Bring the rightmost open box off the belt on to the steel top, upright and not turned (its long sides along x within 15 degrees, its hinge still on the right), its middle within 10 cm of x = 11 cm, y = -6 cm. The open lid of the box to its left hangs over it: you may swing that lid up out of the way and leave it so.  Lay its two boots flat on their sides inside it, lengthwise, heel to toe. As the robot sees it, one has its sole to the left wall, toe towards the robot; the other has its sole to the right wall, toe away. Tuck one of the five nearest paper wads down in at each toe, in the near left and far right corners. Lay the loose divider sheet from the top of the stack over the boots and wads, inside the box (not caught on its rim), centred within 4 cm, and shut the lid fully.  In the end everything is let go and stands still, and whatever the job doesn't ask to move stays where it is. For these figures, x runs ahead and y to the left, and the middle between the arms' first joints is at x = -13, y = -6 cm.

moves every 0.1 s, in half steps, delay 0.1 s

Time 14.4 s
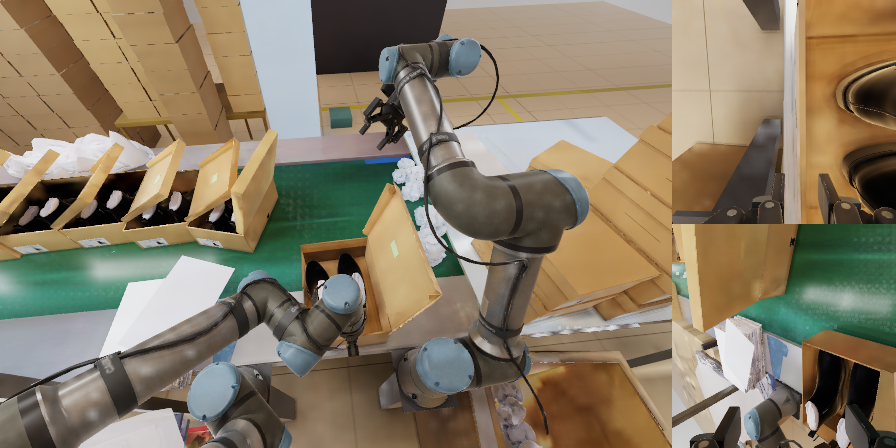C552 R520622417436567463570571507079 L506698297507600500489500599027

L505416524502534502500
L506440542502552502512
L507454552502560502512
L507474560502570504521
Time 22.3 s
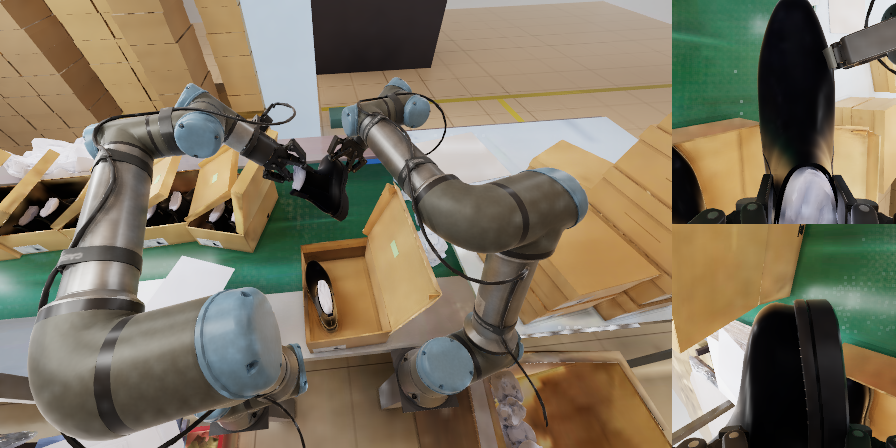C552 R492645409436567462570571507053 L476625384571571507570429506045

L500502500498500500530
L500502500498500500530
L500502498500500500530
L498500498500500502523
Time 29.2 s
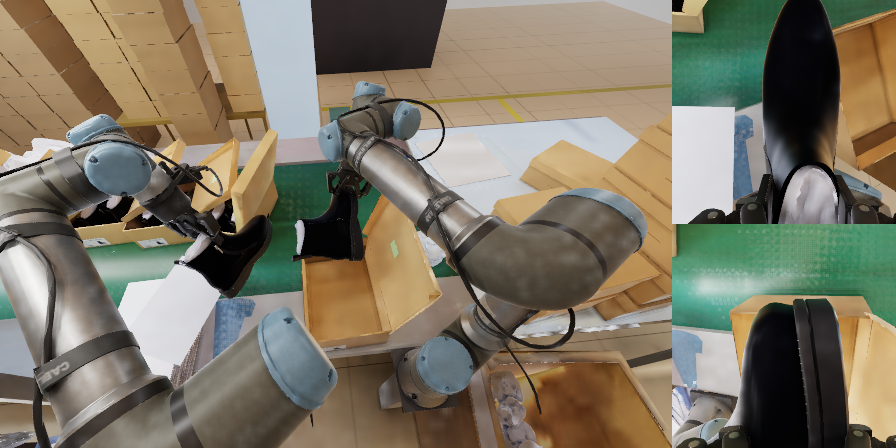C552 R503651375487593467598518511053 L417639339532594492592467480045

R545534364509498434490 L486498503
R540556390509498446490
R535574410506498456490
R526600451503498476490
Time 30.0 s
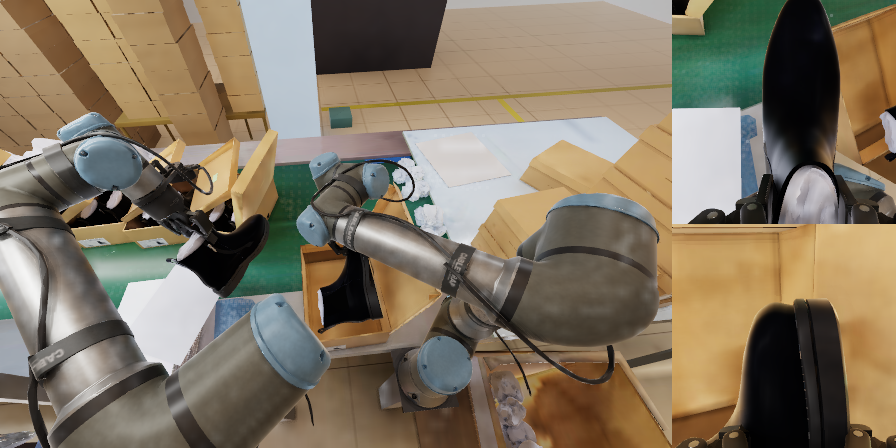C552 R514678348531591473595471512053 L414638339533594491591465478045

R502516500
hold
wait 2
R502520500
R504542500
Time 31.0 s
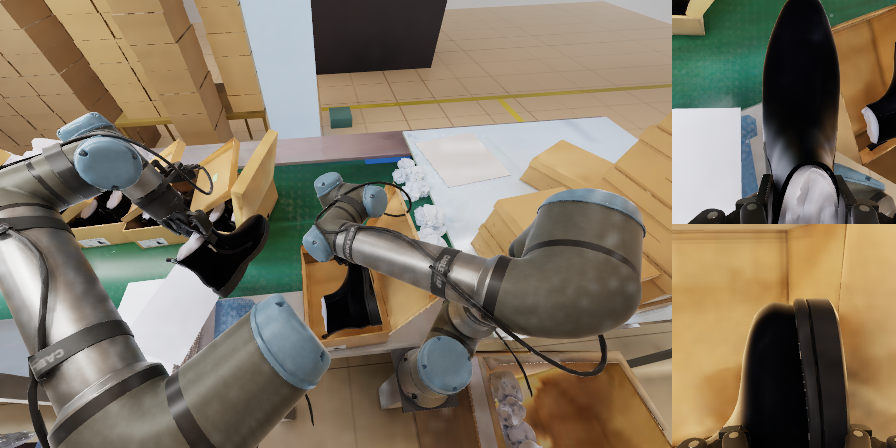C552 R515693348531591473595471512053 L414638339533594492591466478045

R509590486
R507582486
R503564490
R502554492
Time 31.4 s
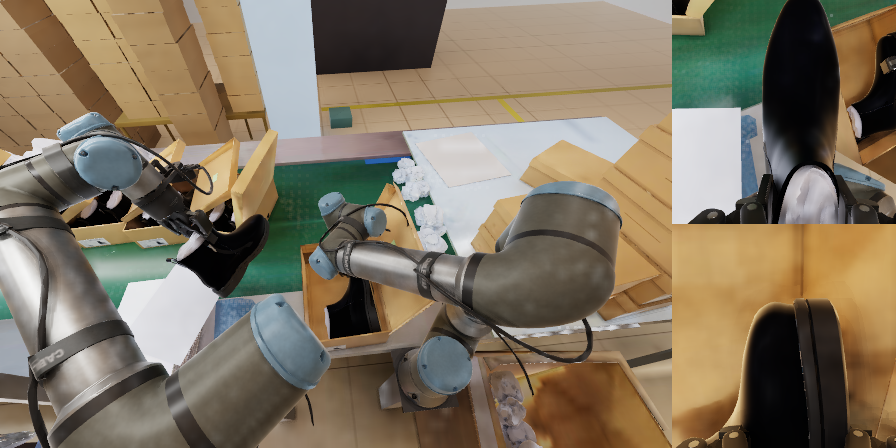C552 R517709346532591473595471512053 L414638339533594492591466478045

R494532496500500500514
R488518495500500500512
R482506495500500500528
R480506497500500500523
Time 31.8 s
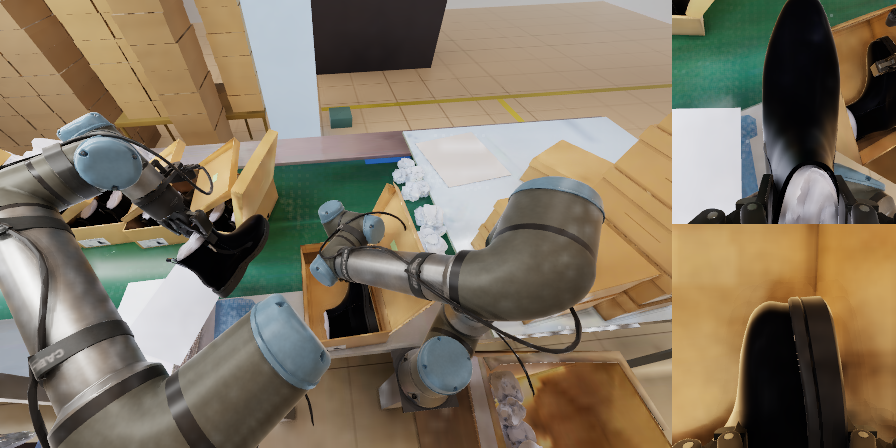C552 R516715345532591473595471512062 L414638339533594492591466478045

R486504497500500500515
R494502500500498500505
hold
hold
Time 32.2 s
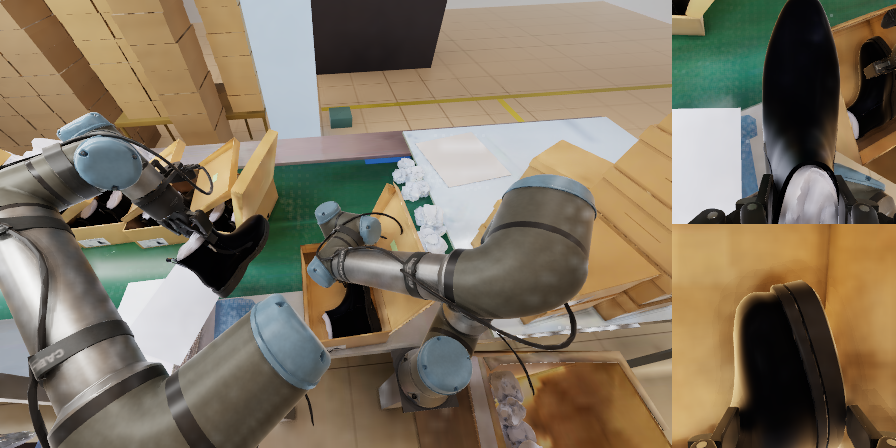C552 R514716345532591473595471513081 L414638339533594492591466478045

hold
hold
R498480500
R500458500
R488430499502500504500
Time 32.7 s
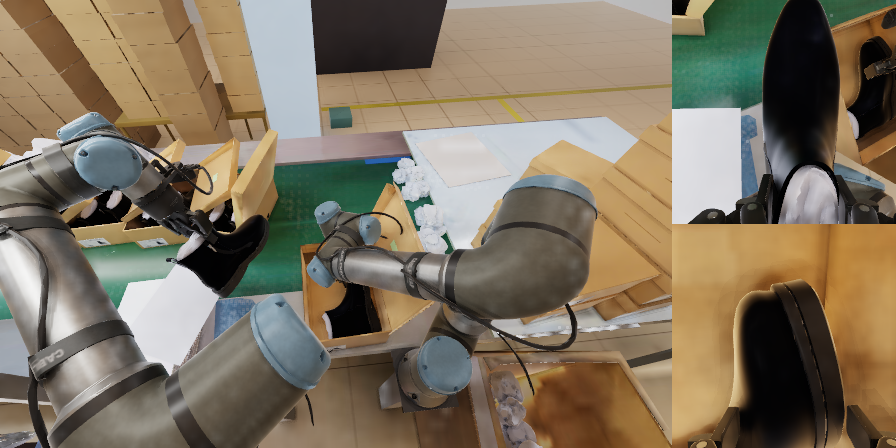C552 R514714345532591473595470513081 L414638339533594492591466478045

R480420499504500508500
R440450497511498521464
R408486493516496533464
R410540493516496531460
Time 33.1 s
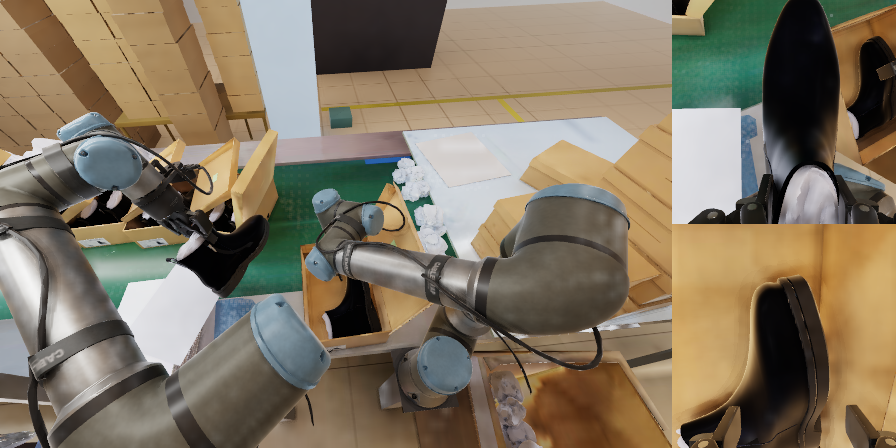C552 R507703345525594477597478513071 L414638339533594492591466478045

R436564495513498523472
R476590497506500508488
R496594498
R526570495
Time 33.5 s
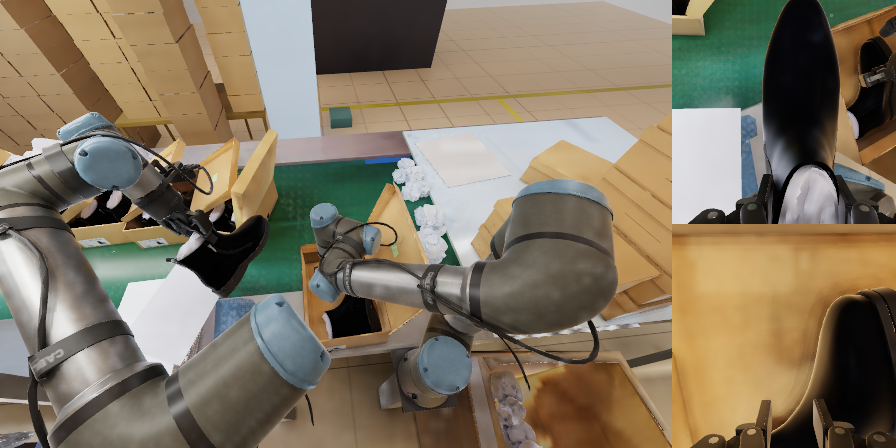C552 R497715344513598485599489513035 L414638339533594492591466478045

R542540492
R557512489
R559506487
R543504490
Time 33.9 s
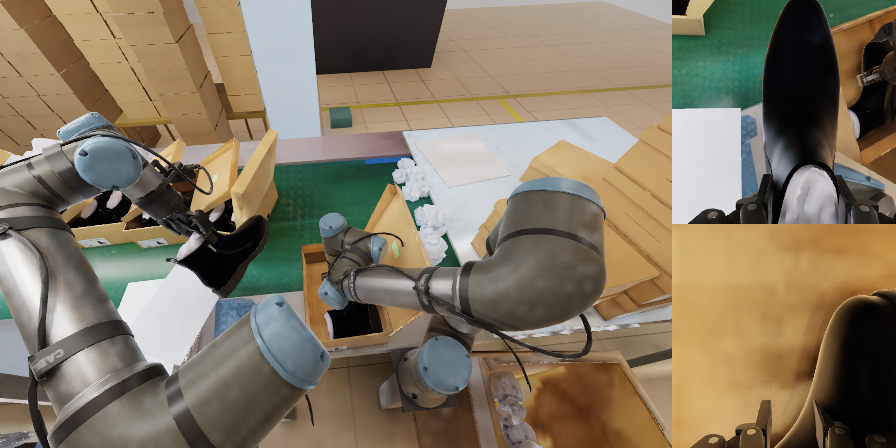C552 R504721343512598485599490513035 L414638339533594492591466478045

R520504495
R506502498
R504502500
R504502500
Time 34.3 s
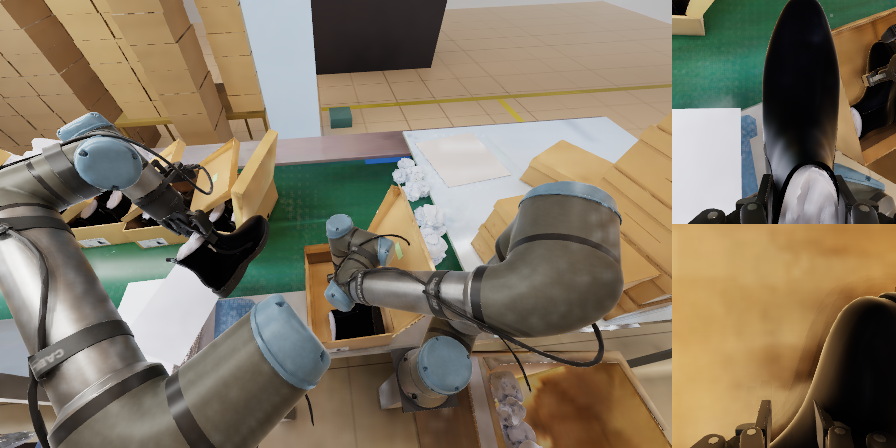C552 R507722342513598485599489513035 L414638339533594492591466478045

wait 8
R496484498
R490466497
R476428499
R466406498
R467380514502500504505
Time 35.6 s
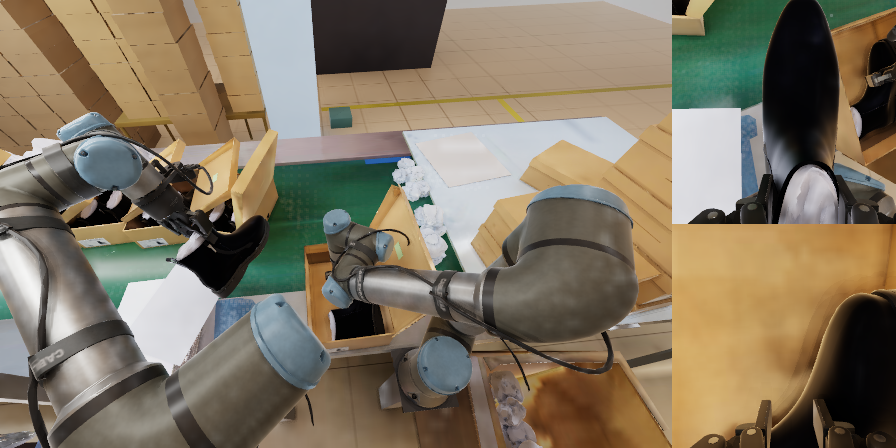C552 R504711342513598484599489513035 L414638339533594492591466478045

R477372529504500506505
R493368554508500508514
R505370566510500506510
R512372577512500509518
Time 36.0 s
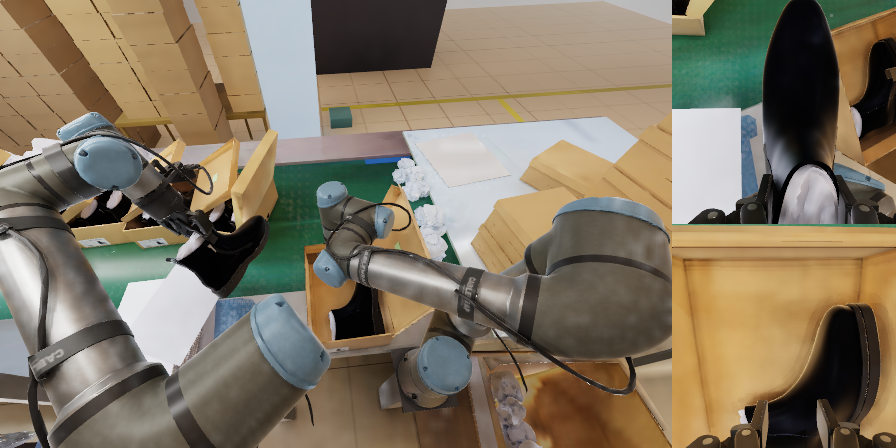C552 R501691348510599487599492513045 L414638339533594492591466478045

R512372577512500509510
R514374579511502511519 L515494511500496496490
R514376579511502513510 L533490522500494494490
R514382583513504521518 L566480547499488486490
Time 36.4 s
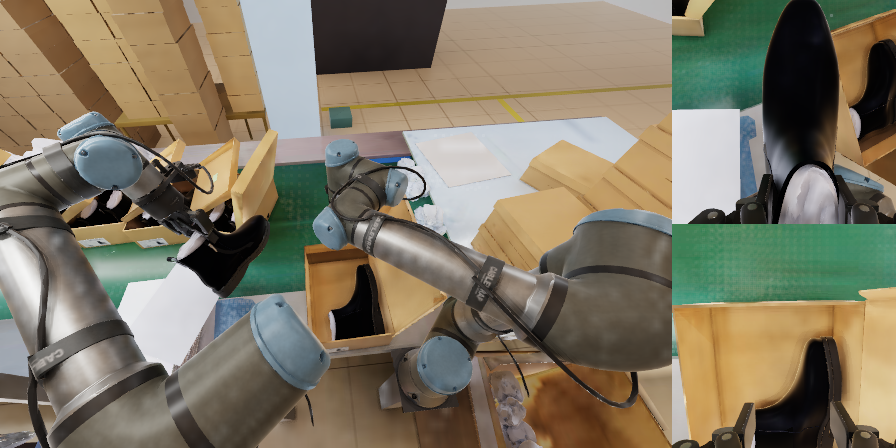C552 R503668362504600494599497512064 L416638340534594492591465479045

R514390585513504527510 L587476562497486482490
R513400593512506539510 L612470580497482478490
R513404597514506545500 L620470584497480476490
R513414603515508559500 L626470590497478474490
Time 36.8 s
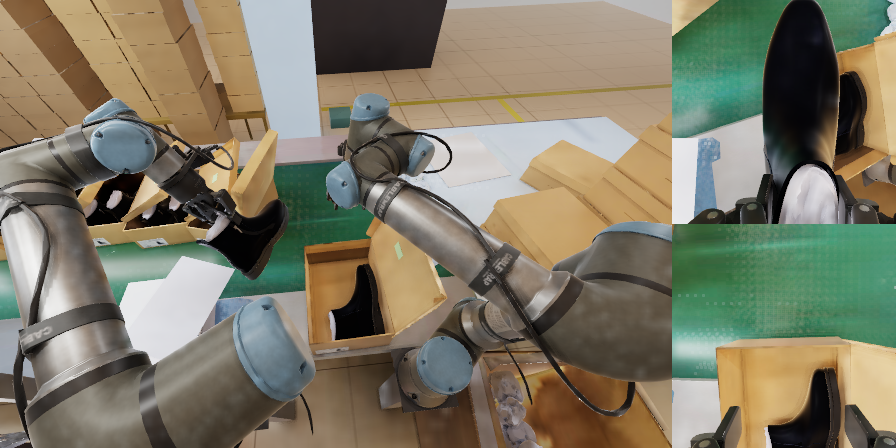C552 R506648377485599503598515510079 L432633351545589495588454488045

R513420605515510565500 L623472594497480474490
R515428605514510571500 L625478594497482474490
R515434601512510571500 L625482596499482474490
R512450579511508557500 L616486590499484476490
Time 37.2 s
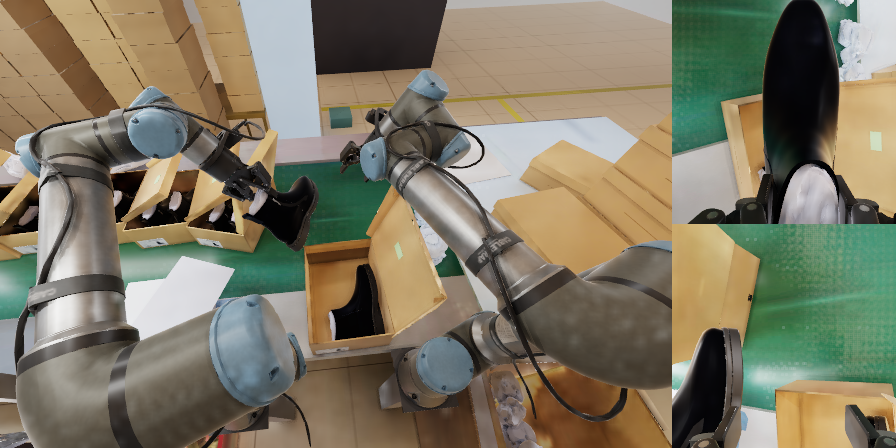C552 R508633396447584513585552507079 L455629368560580500580440499045

R511464561508508542500 L608488586501484478490
R505484528503504520500 L581492564501488484490
R503494514500502508500 L562494547501492488490
L529500521498496494490
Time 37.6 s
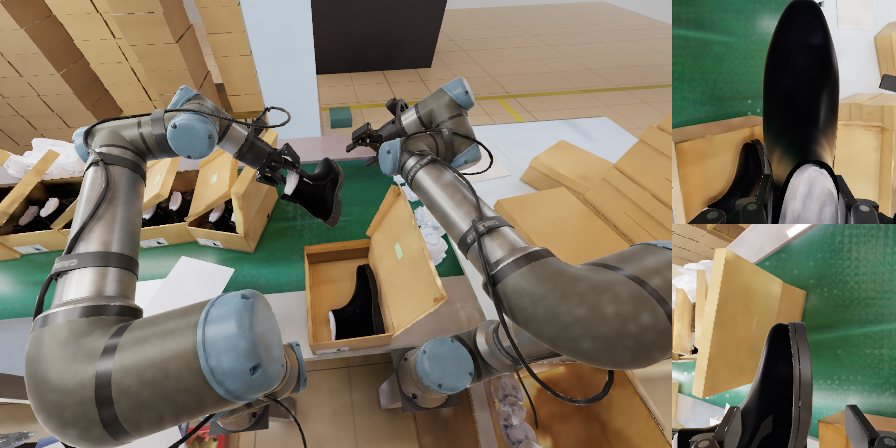C552 R509627406429568519570571507079 L473626382569572506572431506045

L512500509
hold
hold
hold
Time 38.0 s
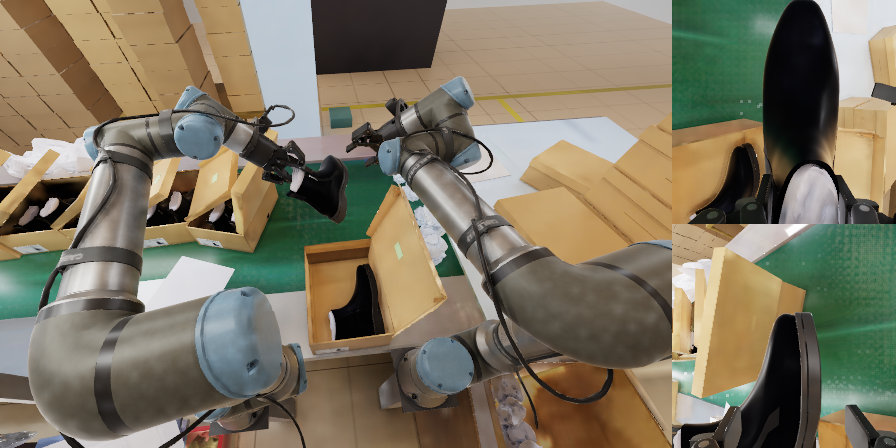C552 R509627406430568519571571507079 L475626384570571507570429507045

hold
R488514503
R476526507
R457548512500502502500
R447560513498504502500
R441566515
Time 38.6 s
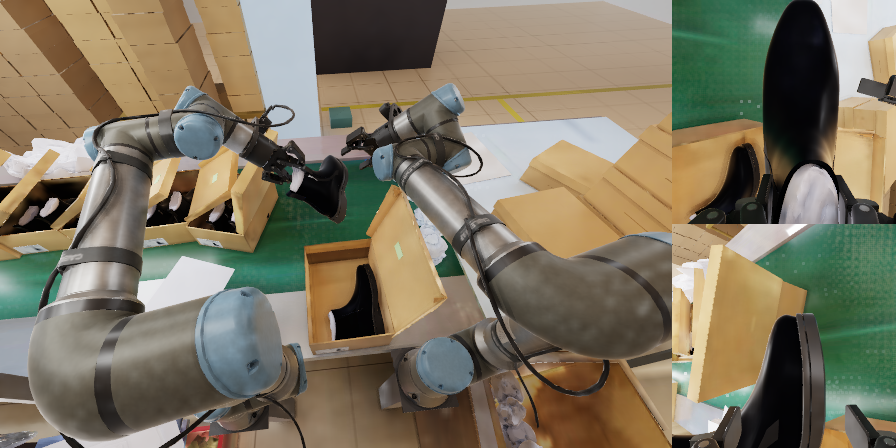C552 R504632408429568520570571507079 L475626384570571507570429507045

R443562515
R451552514
R457544510
R478524505500500500460
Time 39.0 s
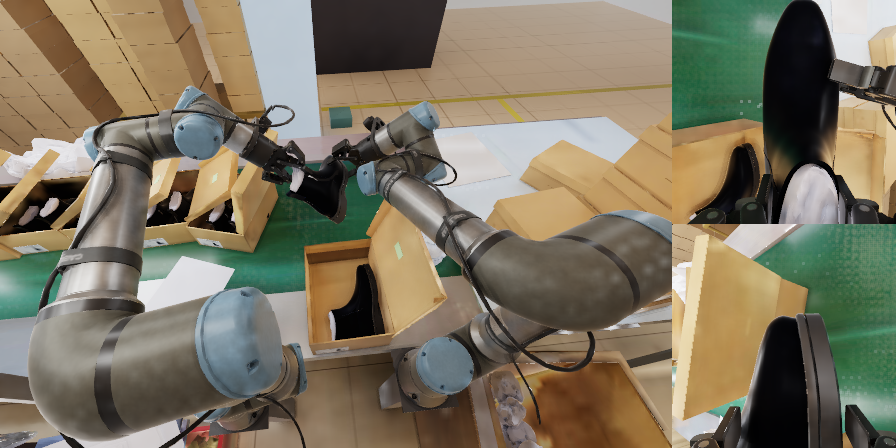C552 R494642410429568520570571505079 L475626384570571507570429507045

R490512501500500500460
R502502500500500500460
R500502500500500500460
R500502498500500500460
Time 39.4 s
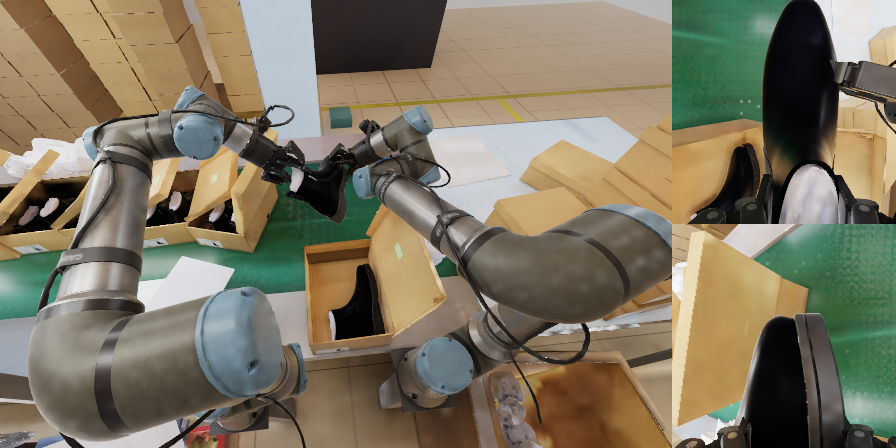C552 R492645411429568520570571505054 L475626384570571507570429507045

R500502498500500500460
R500500498500500500460
hold
hold
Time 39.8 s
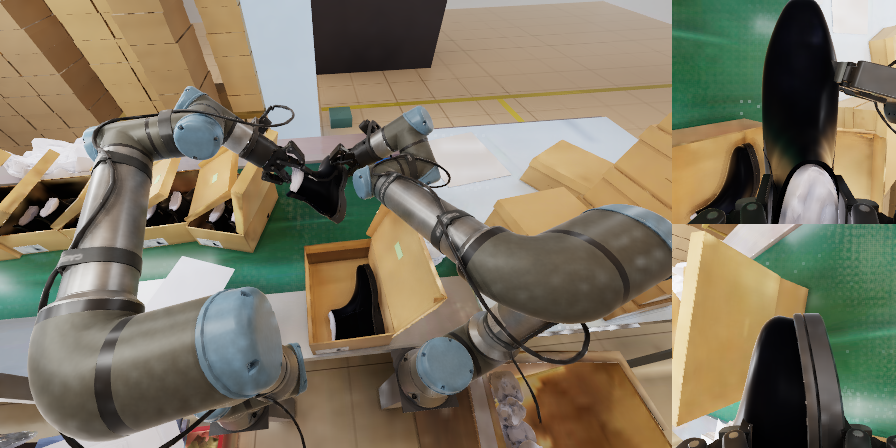C552 R492645411429568520570571505053 L475626384570571507570429507045

L502500502500500500530
L502500502500500500530
L502500502500500500530
L500502500500500500523
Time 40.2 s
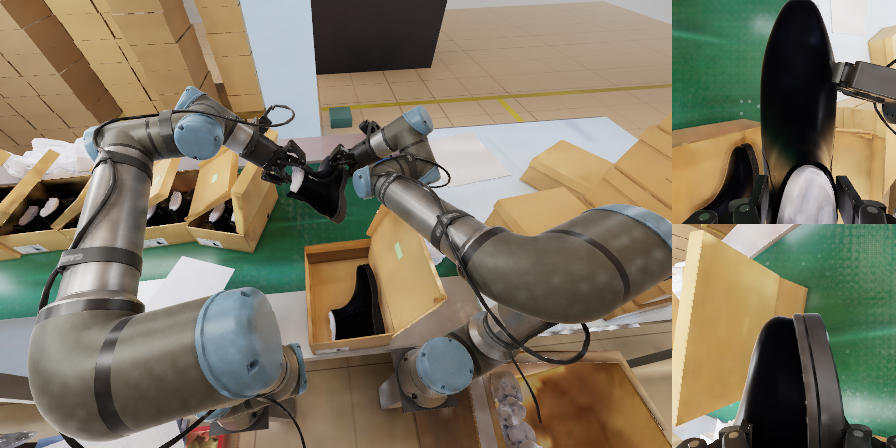C552 R492645411430568520570571505053 L476626384571571507570429507059

L486488499500500500511
L472474499
L442450495500502502500
L422440492
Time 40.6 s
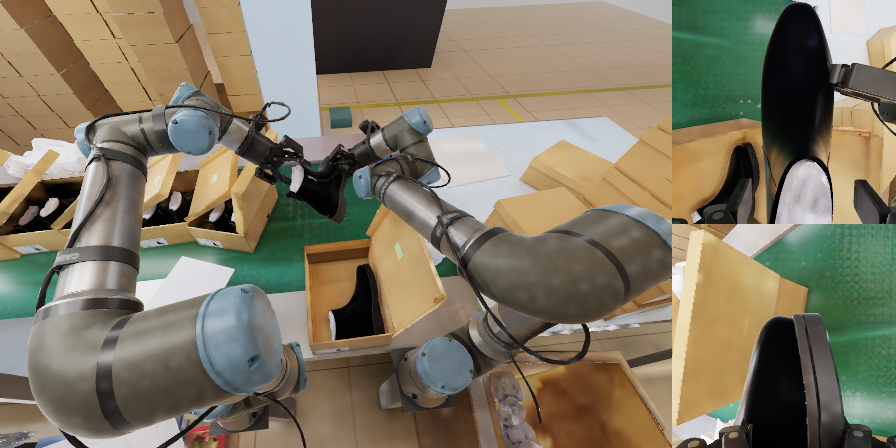C552 R492645411429568520570571505053 L473623384571570507570429507076

L391452484502506506500
L375474480501508510500
R498502492492512496490 L359500475501514514500
R497504484486524491490 L355510475499514514500
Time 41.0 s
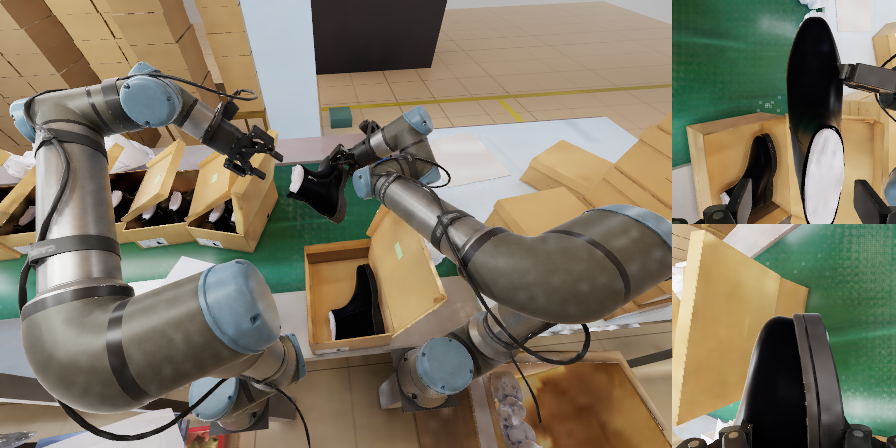C552 R492645411430568520570571505053 L453616381568574504573432504076

R494510466473546481490 L353520473499516516500
R492512456467560476490 L353520473501516516500
R491514443457574470490 L353522471501516514500
R491514439456578468490 L353524471499514512500
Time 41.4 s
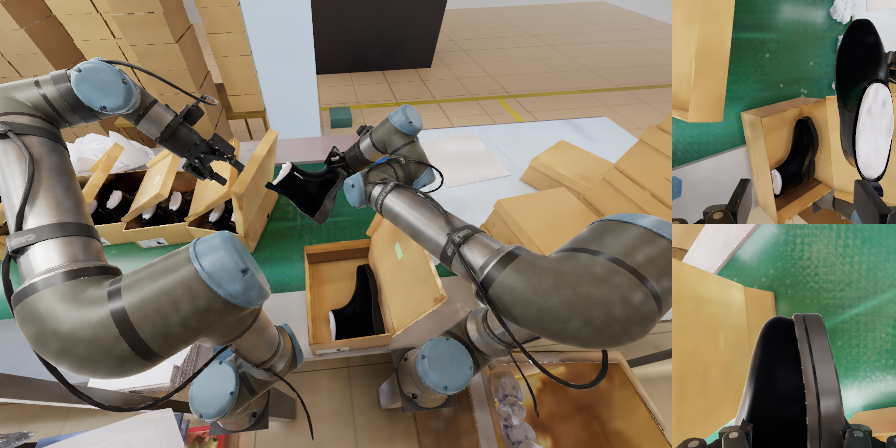C552 R491646404445579526574561472053 L427619376560580498580440496076

R491514435454582468490 L355528471500512508500
R489512433456582468490 L357530473500512506500
R492512429455584472490 L357534473500510500500
R492512425455584476490 L359536473498508498500
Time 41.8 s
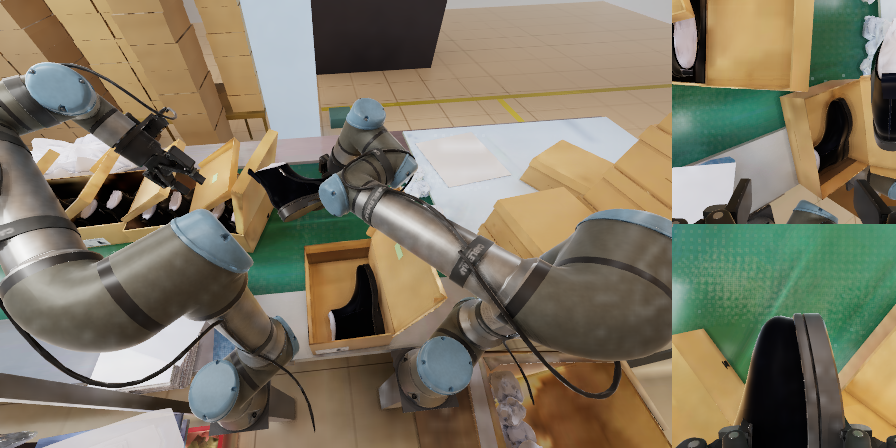C552 R490649392476595521556531423053 L401624371556583494582444490076

R494516420457586480490 L361542473498506492488
R494516416459586482490 L361544473497506490488
R497516408463588484490 L363548475497504484480
R497516404463590488490 L363552475497502482491
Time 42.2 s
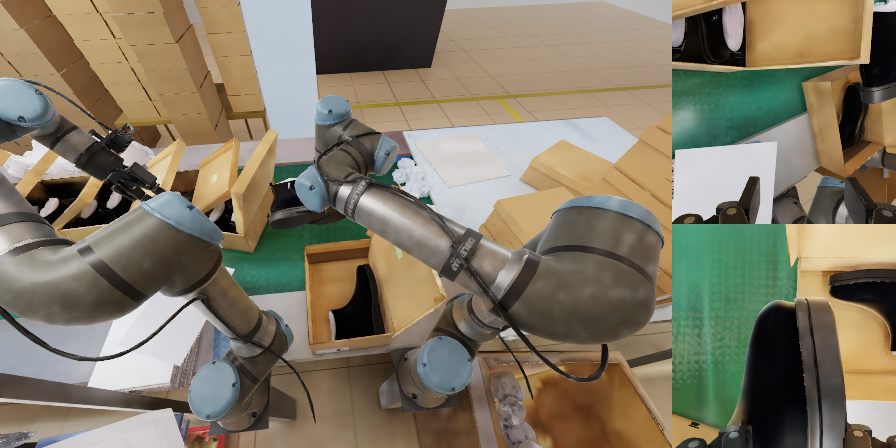C552 R489652377495600501508502400053 L376631366560580490579440487064

R499518396466592492490 L365556475497500478482
R502518390468592494490 L365556473497500478490
R504518384472594495490 L375552476495500480484
R502518384472594497490 L385548478497500482493
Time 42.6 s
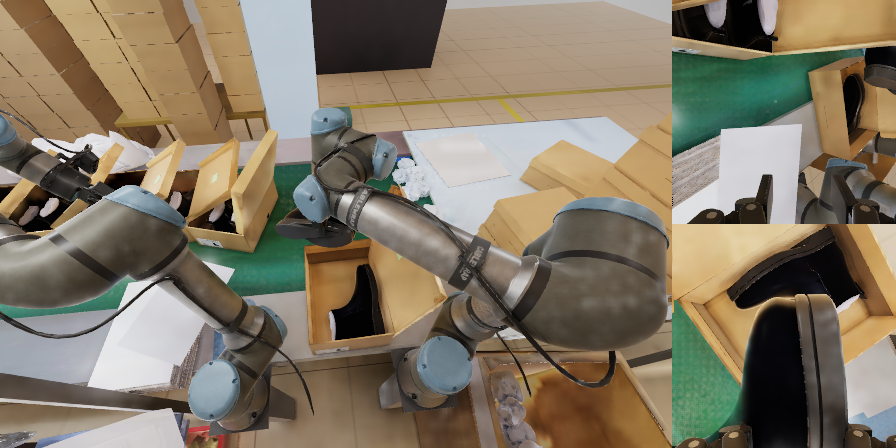C552 R489655358495598482452482414053 L351641362570571489570429488046

R502522386474594499490 L415536484497500486490
R502524388474592499490 L437526487499500490500
R501538400476584497490 L470512492
R498550412478574497490 L486506495
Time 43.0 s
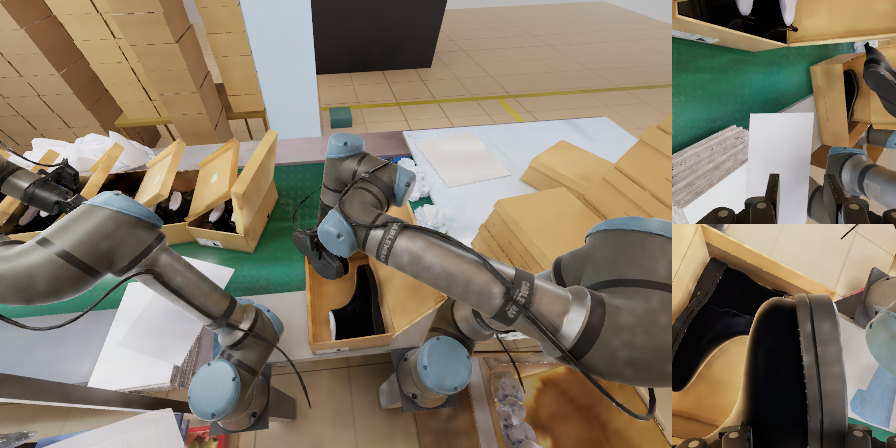C552 R489660335481594472410472466053 L336648359575565487564424489035

R493580444488546499490
R490598467494526500490
R489592489498506500490
R492572496
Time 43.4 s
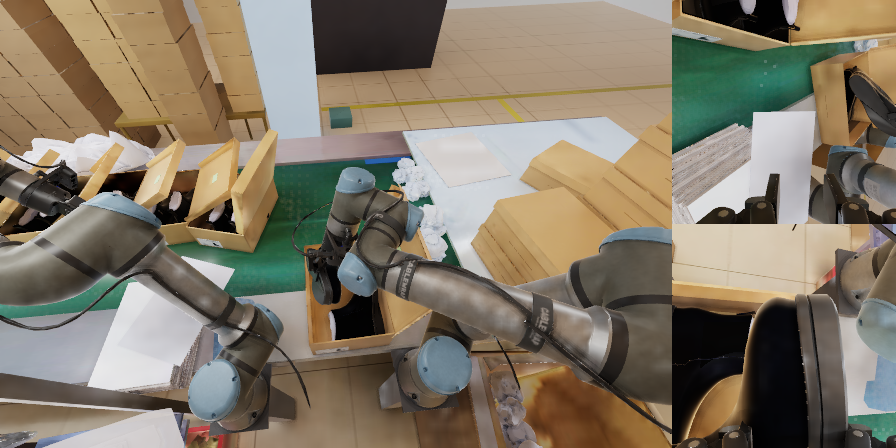C552 R488673328475592471405470488053 L336648359575564487564424489035

R494536500
R498518500
hold
hold
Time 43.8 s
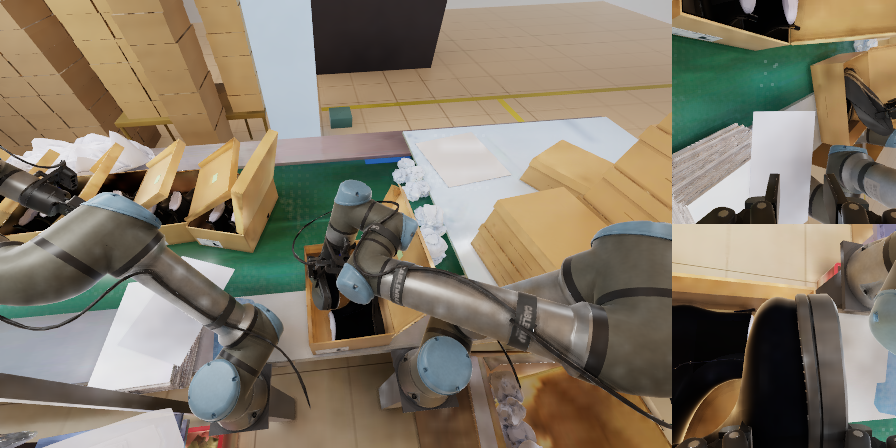C552 R487680327475592471405470488053 L336648359575564487564424489035

hold
R498512502512504499490
R498524506524508499490
R498536508536512500490
R499538510538514502490
R498540508540514502490
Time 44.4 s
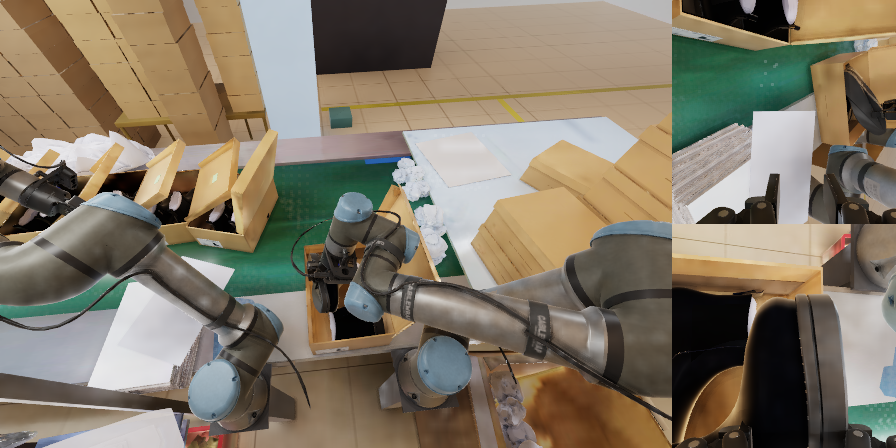C552 R487684328474596487405473489053 L336648359575564487564424489035

R497540510540514500490
R498538508536512500490
R498534508534512500490
R500520506520508501490
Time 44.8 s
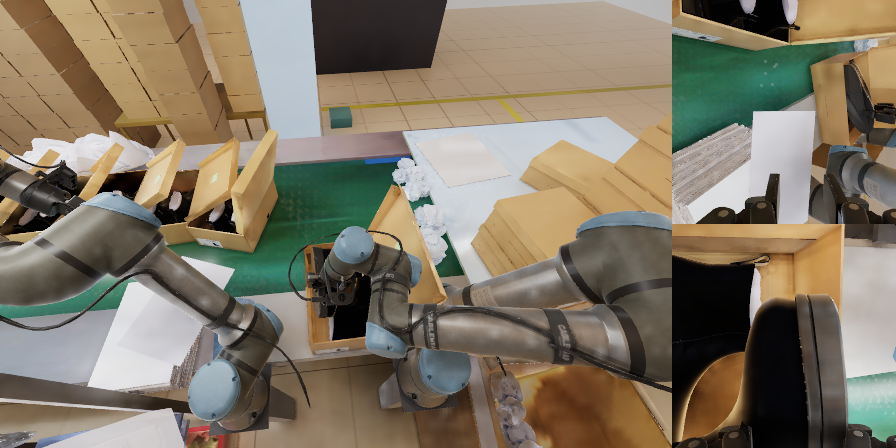C552 R486691330474596512404475490053 L336648359575564487564424489035

R502508504508504500490
hold
hold
hold
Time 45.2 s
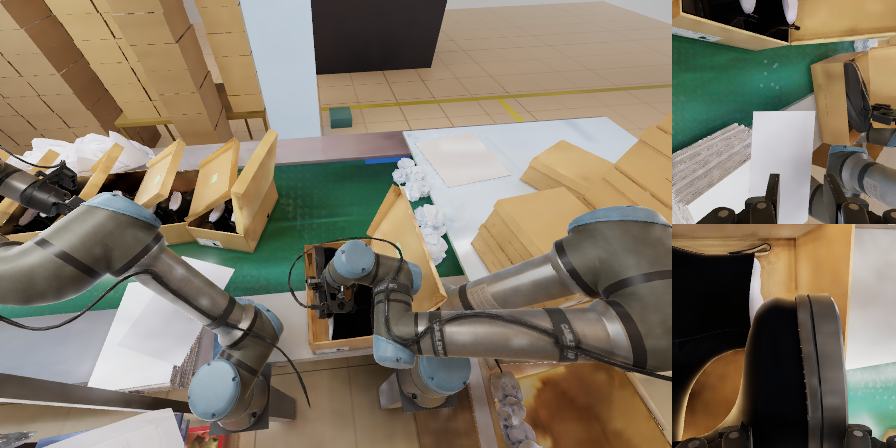C552 R486693330474595518404475491053 L336648359575564487564424489035

hold
R498516502502500498490
R496534504
R494556504504500498490
R494566504
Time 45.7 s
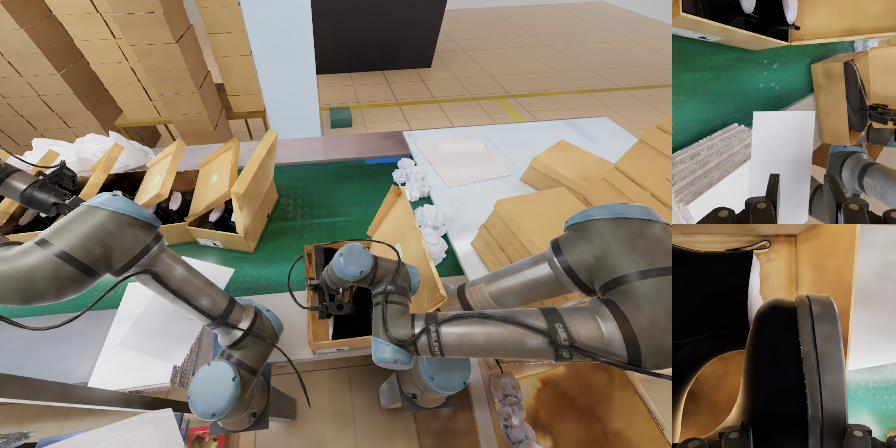C552 R485696331474595519404475491053 L336648359575564487564424489035

R498564504504502498490
R498556504
R502546504
R500542502
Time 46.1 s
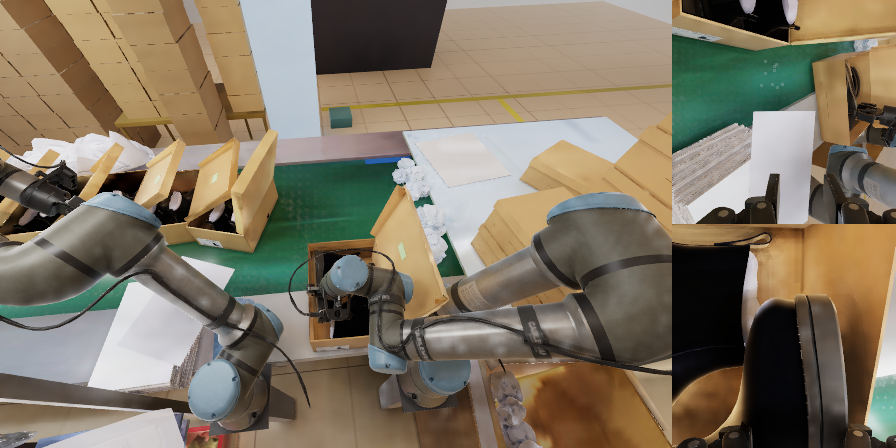C552 R484707331474594521403476491053 L336648359575564487564424489035

R506526502500498500514
R512516501500498500512
R520508501500500500528
R522508501500500500523
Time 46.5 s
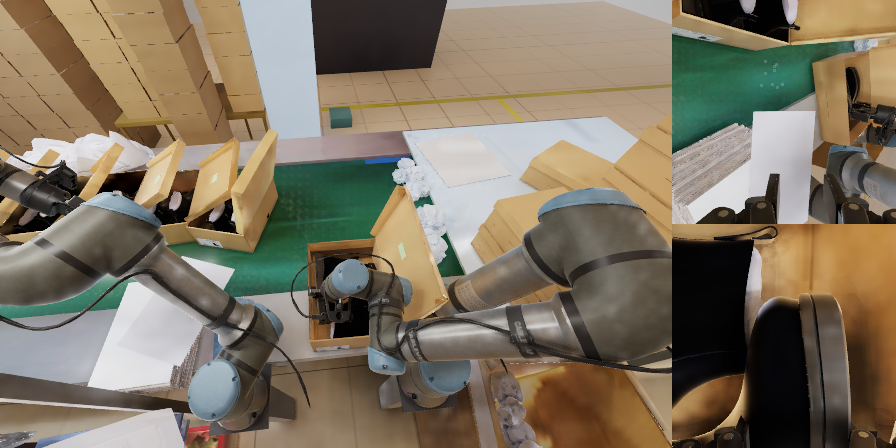C552 R485711332474594521404475490062 L336648359575564487564424489035

R516504501500500498515
R506502502500500498505
hold
hold
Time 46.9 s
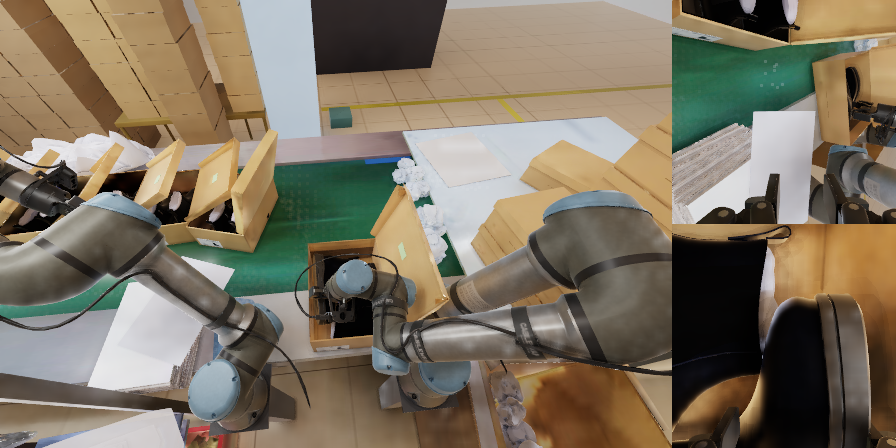C552 R488712332475594521403476491081 L336648359575564487564424489035

hold
hold
R500484500
R500466500
R502436502498500500500
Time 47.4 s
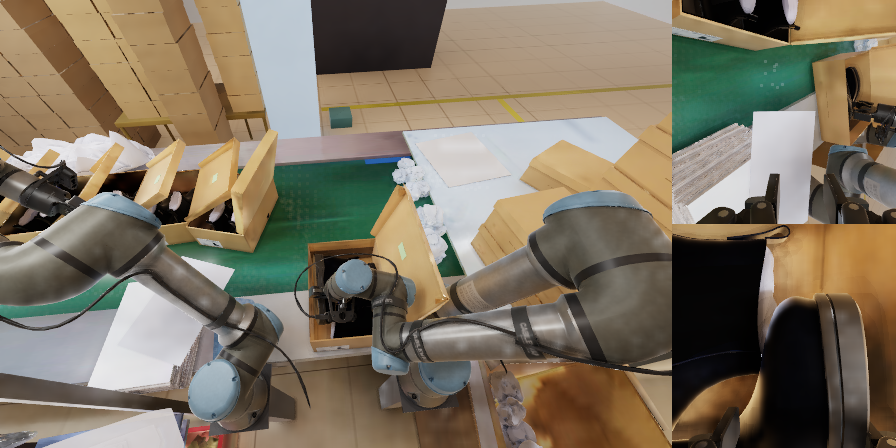C552 R488710332475594521403476491081 L336648359575564487564424489035

R502420502496500500500
R504410506490500499500
R505414510484500499500
R505434510484500499500
